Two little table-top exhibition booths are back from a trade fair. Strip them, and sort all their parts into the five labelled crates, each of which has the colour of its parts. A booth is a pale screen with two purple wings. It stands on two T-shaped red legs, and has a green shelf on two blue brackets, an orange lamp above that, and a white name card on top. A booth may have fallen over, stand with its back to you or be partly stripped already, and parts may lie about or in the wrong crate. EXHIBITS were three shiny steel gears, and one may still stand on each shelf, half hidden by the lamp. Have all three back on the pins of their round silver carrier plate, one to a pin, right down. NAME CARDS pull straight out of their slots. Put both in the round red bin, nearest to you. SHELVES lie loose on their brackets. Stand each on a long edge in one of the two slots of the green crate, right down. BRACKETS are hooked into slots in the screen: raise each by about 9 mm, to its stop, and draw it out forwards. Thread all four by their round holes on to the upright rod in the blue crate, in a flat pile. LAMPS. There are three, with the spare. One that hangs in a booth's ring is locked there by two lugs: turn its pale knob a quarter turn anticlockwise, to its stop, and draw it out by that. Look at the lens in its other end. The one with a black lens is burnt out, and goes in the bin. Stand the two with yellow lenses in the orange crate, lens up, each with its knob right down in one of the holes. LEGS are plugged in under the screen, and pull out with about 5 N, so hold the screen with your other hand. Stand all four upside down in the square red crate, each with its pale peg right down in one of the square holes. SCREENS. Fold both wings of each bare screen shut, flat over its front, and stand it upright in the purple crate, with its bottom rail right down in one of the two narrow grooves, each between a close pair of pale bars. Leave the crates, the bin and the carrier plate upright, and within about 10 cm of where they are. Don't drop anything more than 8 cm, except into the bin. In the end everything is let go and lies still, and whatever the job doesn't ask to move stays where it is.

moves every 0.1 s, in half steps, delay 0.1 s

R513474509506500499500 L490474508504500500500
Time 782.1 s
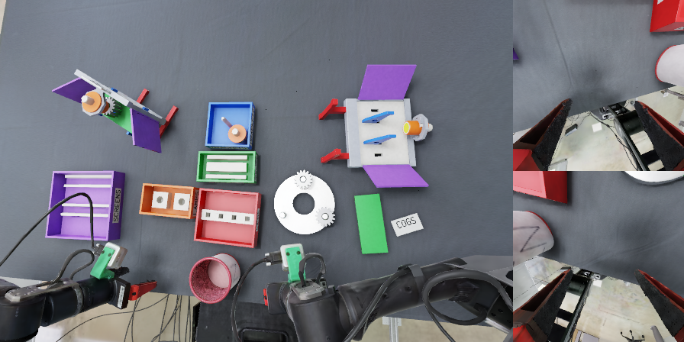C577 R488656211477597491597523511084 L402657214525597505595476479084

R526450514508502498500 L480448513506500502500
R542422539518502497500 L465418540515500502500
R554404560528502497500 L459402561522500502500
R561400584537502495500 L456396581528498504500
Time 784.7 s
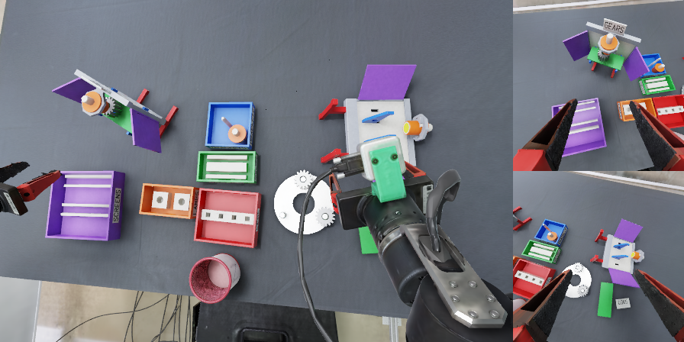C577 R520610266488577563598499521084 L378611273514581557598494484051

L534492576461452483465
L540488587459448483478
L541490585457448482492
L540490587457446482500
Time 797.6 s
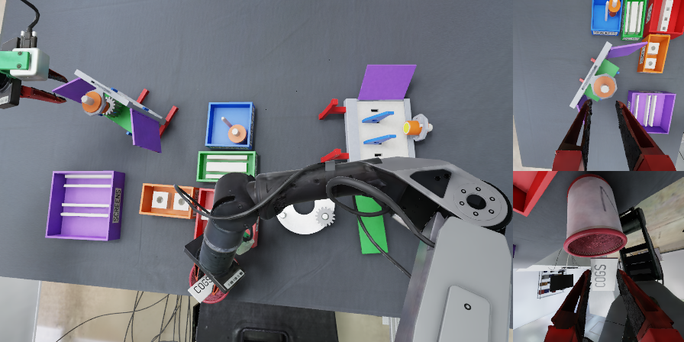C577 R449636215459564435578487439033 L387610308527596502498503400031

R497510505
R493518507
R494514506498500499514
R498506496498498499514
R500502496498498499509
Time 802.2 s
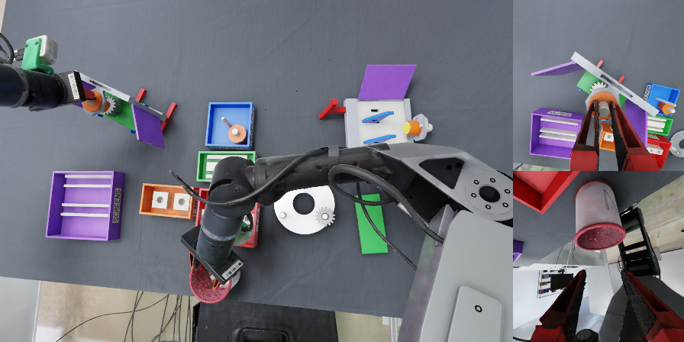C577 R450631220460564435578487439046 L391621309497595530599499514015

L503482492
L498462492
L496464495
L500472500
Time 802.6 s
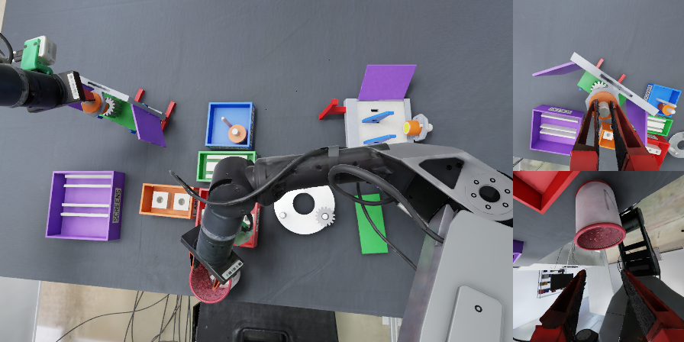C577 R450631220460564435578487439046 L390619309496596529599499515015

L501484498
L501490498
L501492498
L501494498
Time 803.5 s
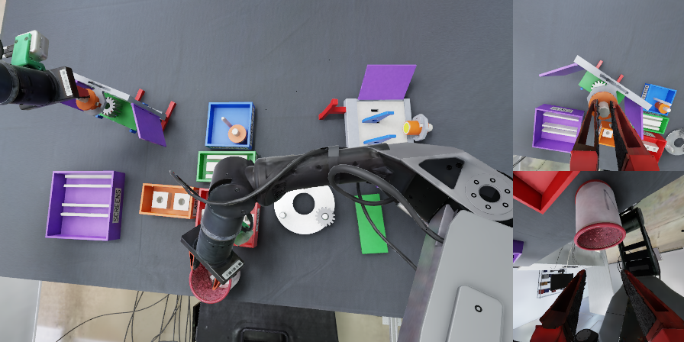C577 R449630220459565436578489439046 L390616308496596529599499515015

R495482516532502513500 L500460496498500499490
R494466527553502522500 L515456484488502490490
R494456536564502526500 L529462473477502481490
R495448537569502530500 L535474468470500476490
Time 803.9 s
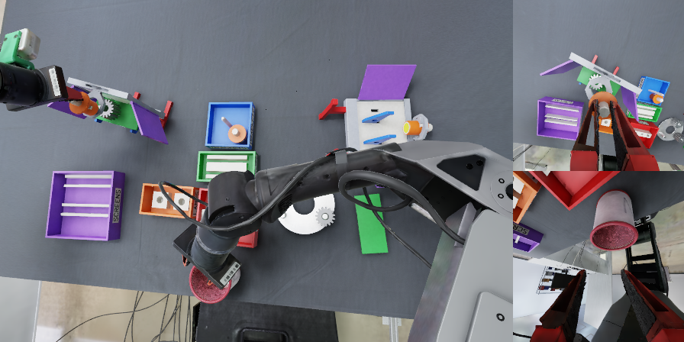C577 R447625224449575458577519439046 L393610303503598518599494514015

R494448539572502529500 L536482462467498474490
R495448537572502529500 L547488445455498467490
R495448535572502529500 L553490432445500460490
R496452533569502530500 L555490428441498458490
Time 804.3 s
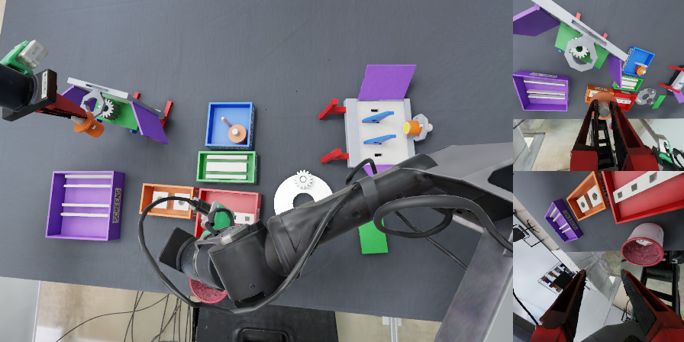C577 R444613233429571504565567464046 L403605288530593481594474521015

R493456529567502529500 L558494423440498457490
R493458529564504529500 L559498422438498456490
R491458525563502528500 L559498422435498456490
R490462527560502529500 L558498423437500458490
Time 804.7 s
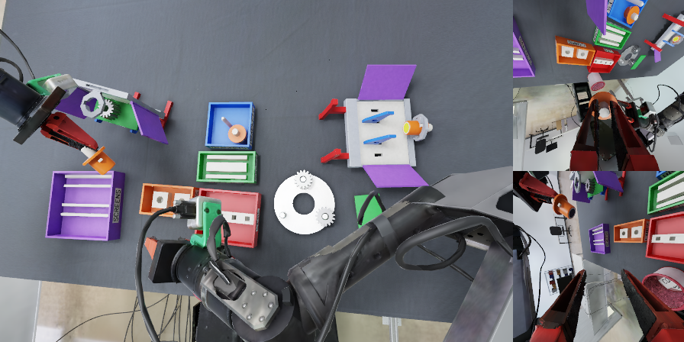C577 R442603240418547532550587500046 L414602273553567448585459535015

R486466529560504529500 L558498423437500458490
R478486524539504520500 L547500437450500466490
R467504519517502511500 L535506449461500475490
R474506514506500506500 L520506472480500487490
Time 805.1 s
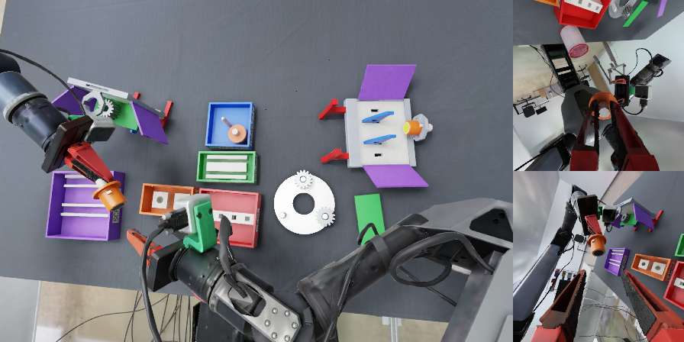C577 R438598247413522545537588528046 L423600260566527430573455552015

R483502501 L509508489493500496490
R494502498 L504506500
R496502500 L504504500
R497502501 L504504500
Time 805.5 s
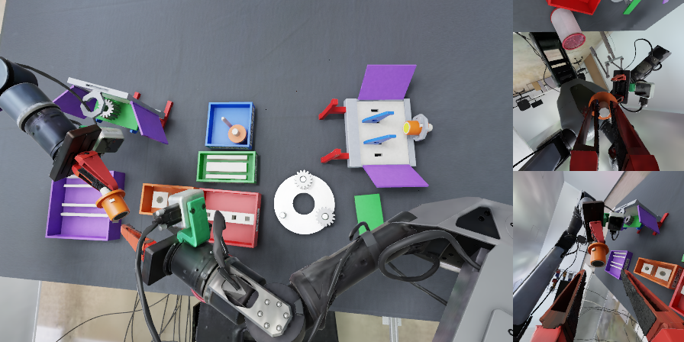C577 R437598247413521545536589529046 L423600259566526430573456552015

L504506500
L502504501
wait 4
R523494491 L513520475517512499490
R545488481 L527538453533524497490
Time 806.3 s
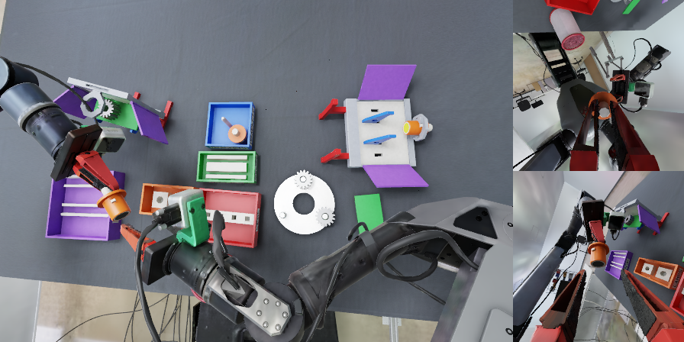C577 R437598246413520544536589529046 L424602258565529430573453549015

R580478482 L546554420546538494490
R605472491 L558568404558546492490
R602474503503506495500 L563570393562550492490
R588480511503508495500 L563572390562552492490
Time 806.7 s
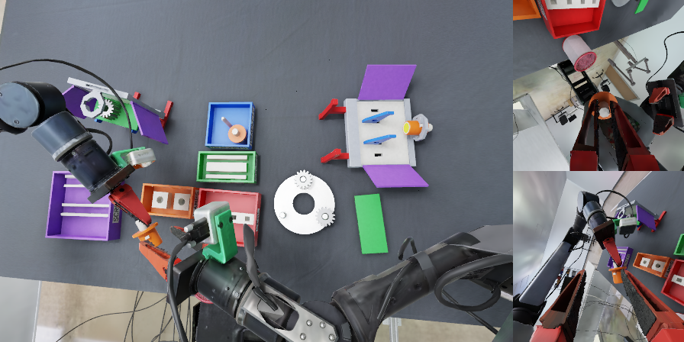C577 R452593242412520543534589529046 L435616242546556431579439503015

R553488510502506497500 L562572392560552491490
R526496507501506498500 L562572392559552490490
R510498504 L548564414542538494490
L534556436525528494490
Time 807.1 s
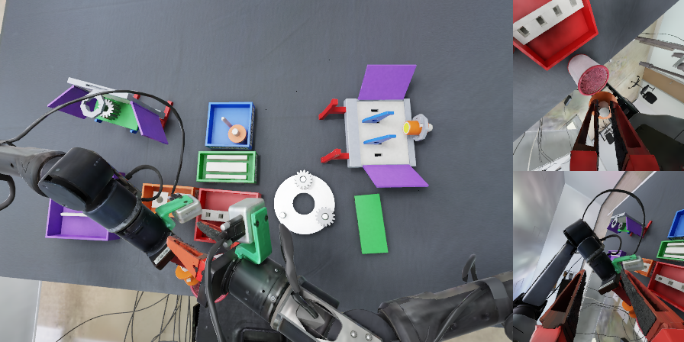C577 R458591243413520545536589529046 L446630223529580447569444454015

L513536468511514498490
L502512485
hold
hold
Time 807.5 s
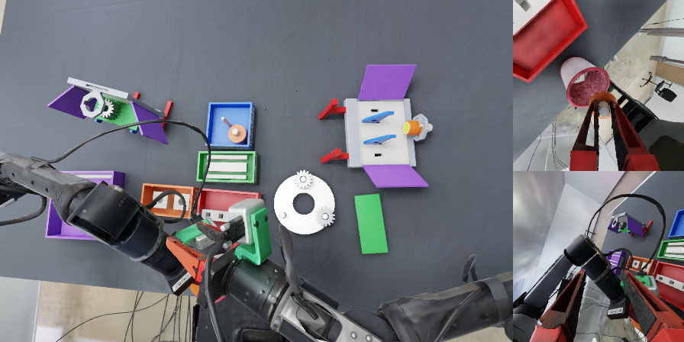C577 R458591243413520545536589529046 L448635220528581449566445448015

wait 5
L501506503
L503512507
L501510506500498500514
L502504501500498500514
L500502500500500500511
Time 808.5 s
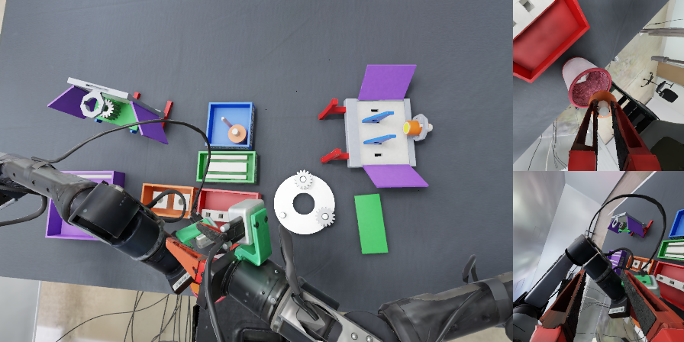C577 R458591243413520545536589529046 L448636220527582450566446448027

hold
hold
hold
hold
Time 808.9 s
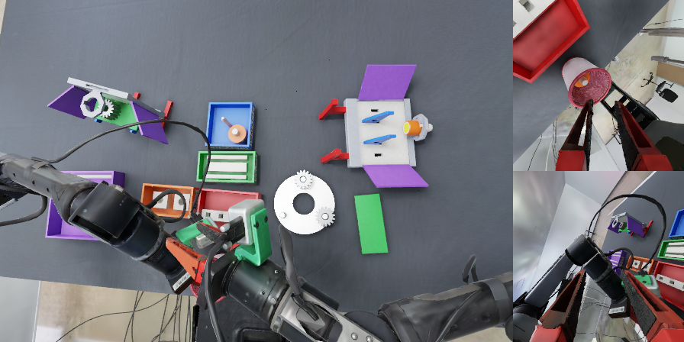C577 R458591243413520545536589529046 L448636220527582450566446448028

hold
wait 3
L493478507
L484454514
R501522517503500488485 L452440519
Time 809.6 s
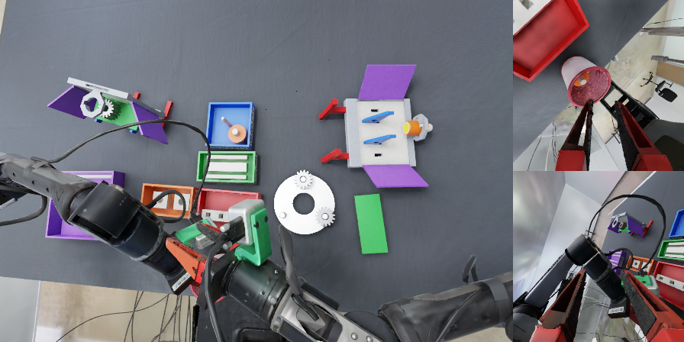C577 R458591243413520545536589529046 L447633221526582449567446448028

R502542534508500477485 L423440520
R502568560513500465492 L418458517
R499584573515500458500 L430470513
R497594579513502454500 L462484507
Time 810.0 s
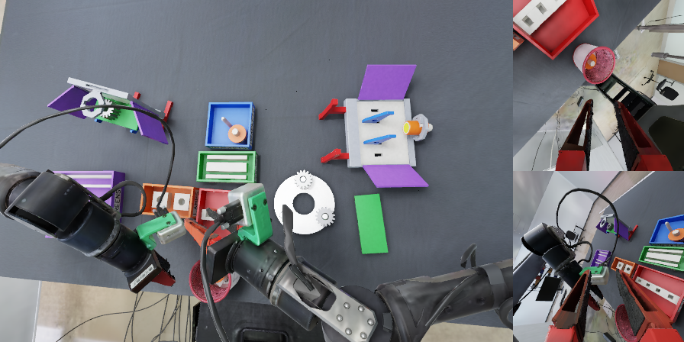C577 R461606255422540548559572537033 L432624223527582450566446448028

R493596574513500454500 L485492505
R490594575514498452500 L498496499
R490596575514498452500 L501496498
R488596571513498454500 L501496498
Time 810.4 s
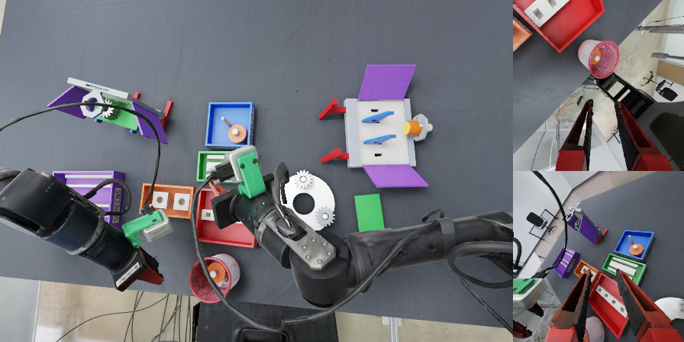C577 R462623270438557554578545543033 L431624223527582450567447448028

R488600568511498453500 L500496500
R486598567511498453500
R484594566512498455500
R481578549510498466500
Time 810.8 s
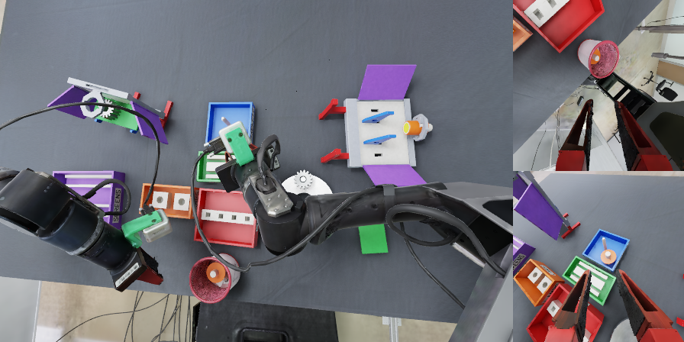C577 R464641286461569561588510546033 L431624223527582450567447448028

R480562535507498474500
R483536515501498487500
R486514500
R492504497
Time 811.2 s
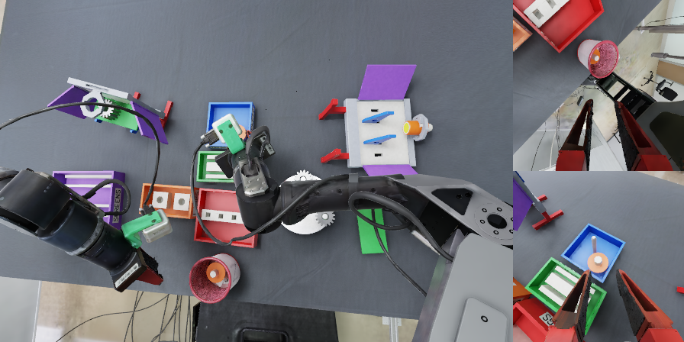C577 R462648290468571563589499546033 L431624223527582450567446448028

R497504498
R497504498
R497504498
R497504498
R497504498
hold
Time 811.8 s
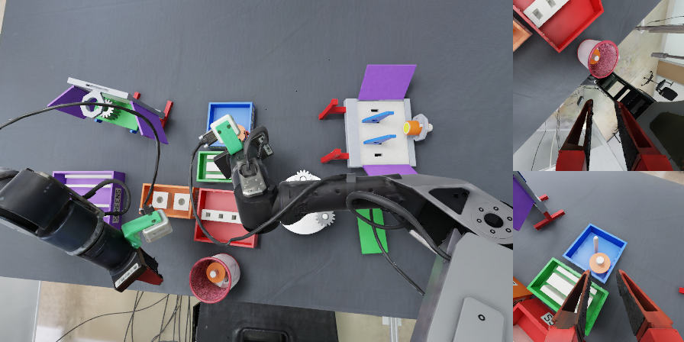C577 R462649290468571563589499546033 L431624223527582450567446448028

hold
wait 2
R494506506
R487514509
R478528519
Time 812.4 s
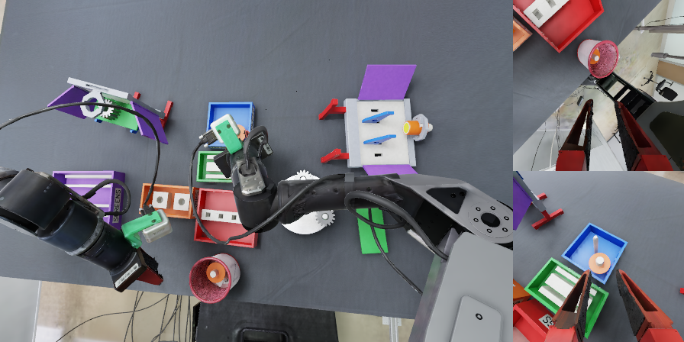C577 R461651292469571563589498546033 L431624223527582450567446448028

R472540532
R476538530
R479528522
R486514510
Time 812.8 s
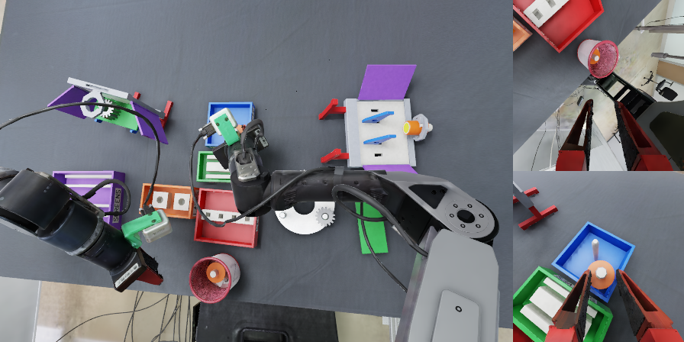C577 R458658297469572563589498546033 L431624223527582450567446448028

R492502502
R496498500502500501467
R497498501502500501467
R497498501502500501482
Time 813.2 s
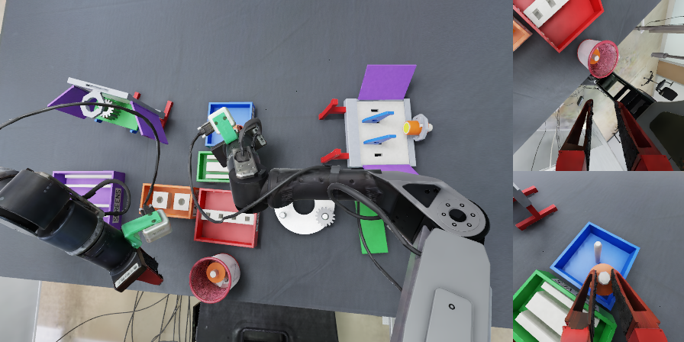C577 R457658297469571563589498546016 L431624223527582450567446448028

R497498501502500501485
R497498501502500501485
R498498499500500500485
hold
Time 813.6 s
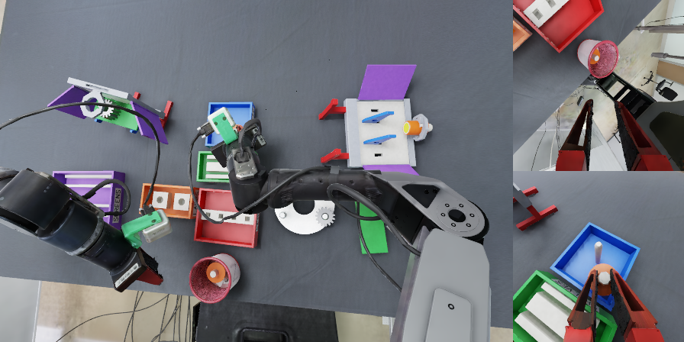C577 R457658297469571563589498546016 L431624223527582450567446448028

hold
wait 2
R503476502 L507500519508486495517
R504450505 L513498539517474487517
R504416505495500504490 L516498565529458481509
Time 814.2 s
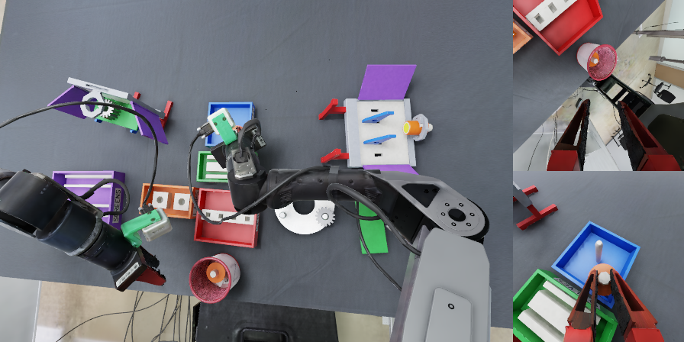C577 R456655296469572562589499546016 L433623226535583456568446451043

R503394507491502506490 L516498579534448477500
R508404505473504516490 L514498582536446473500
R508422503455506526490 L512498579535448475500
R513442506447510528490 L510500570531452477500
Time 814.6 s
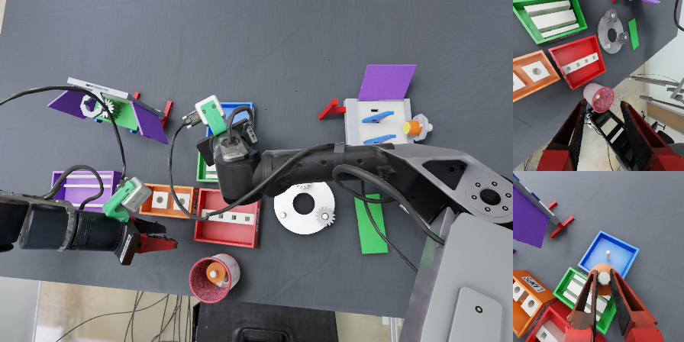C577 R454640291458582539588526541015 L438621246561579502575443466044

R518458509444512528490 L511500564530456479500
R516472505444510528490 L515502559530458479500
R515480502445512527490 L518502557527460479500
R508486498444512528490 L520506558527458479500
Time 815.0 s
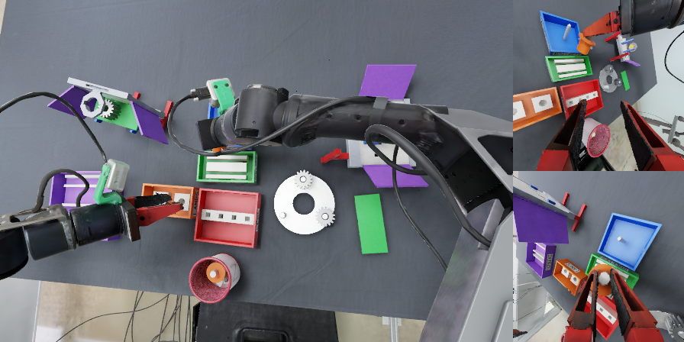C577 R455635289445583509582553522015 L440620259566566535575438476044

R503492492442510527490 L523506564527458479500
R505494492440510528490 L530518545517472485500
R505496489438510530490 L537526535508484491500
R501498484434510529490 L523520519503492495500
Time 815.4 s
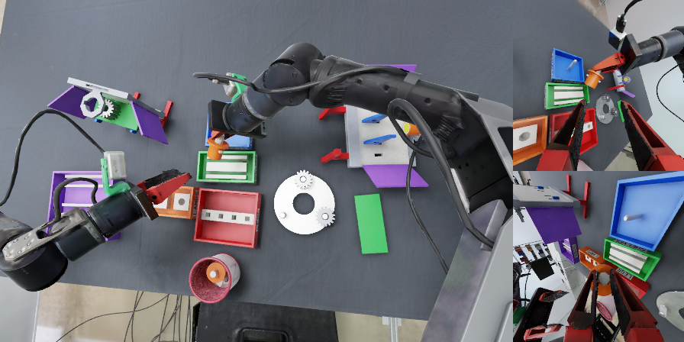C577 R456632286428567480569572490015 L445621271562552558572433482044

R497498482431508530490 L512510503
R495498482433508531490 L503504499
R495500482436508530490
R495504485450506523490
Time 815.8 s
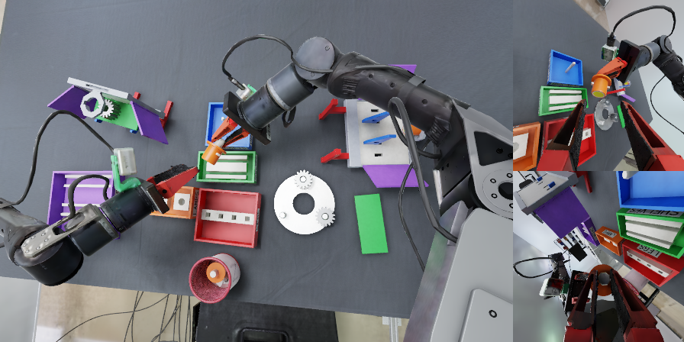C577 R456629283415534459551571452015 L446622271562551559572433482044

R494506487463504517490
R495504492482502510490
R497504498493500503490
hold
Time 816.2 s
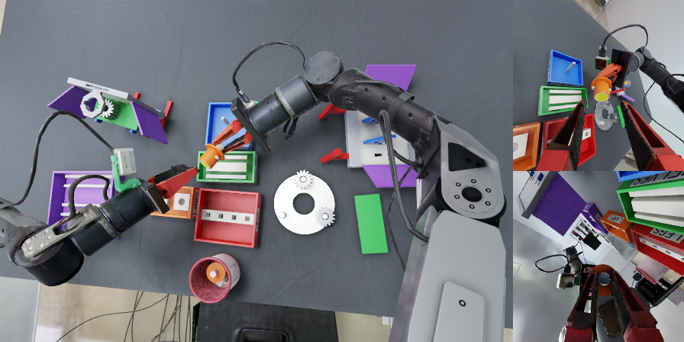C577 R455631281413521456546566440015 L446622271562551559572433482044

hold
hold
hold
hold
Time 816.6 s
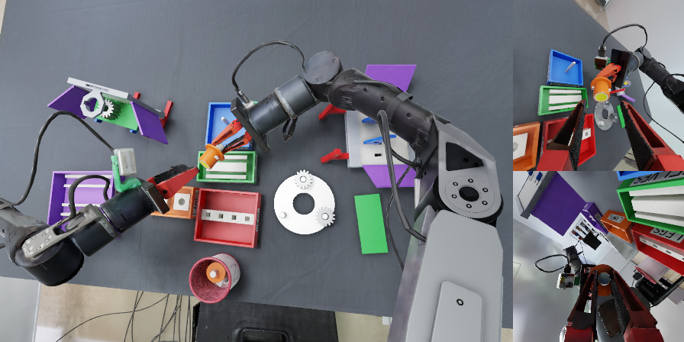C577 R455630281413521456546566440015 L446622271562551559572433482044

hold
L515518510
L531534522501498498500
L535536523
L533528519
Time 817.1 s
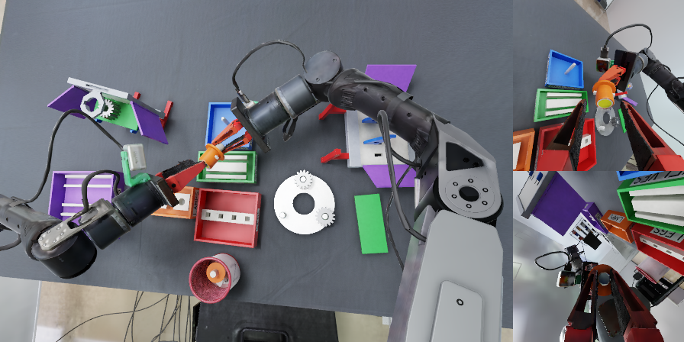C577 R455630281413521456546566440015 L450627275561551561572432484044

L520512513
L508504505
L503500499502502501460
L502500501502500501460
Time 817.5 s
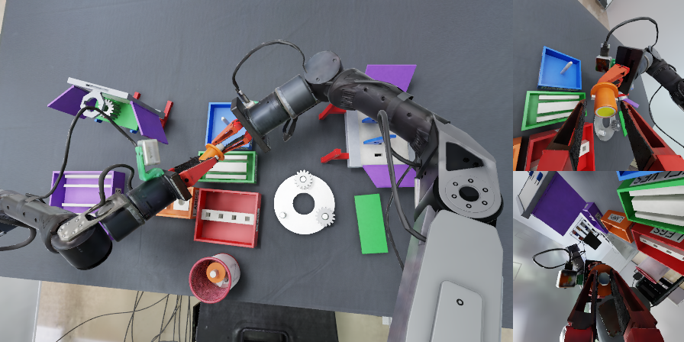C577 R455630281413521456546566440016 L452629276562550560572432483030

L500500500500500500470
L500500500500500500471
L500500500500500500471
L500500500500500500471
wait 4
R500500500502500501516
R500500500500500500516
R500500500500500500513
